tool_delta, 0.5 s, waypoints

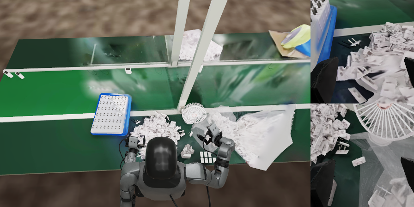R 300 995 330, -54 58 61, 78 8 61, 80. L -99 1028 313, 15 34 93, 99 -3 -15, 80. Camera 1132, 1 89 46, 100 -1 0

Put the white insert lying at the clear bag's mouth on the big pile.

R457486579526473467500
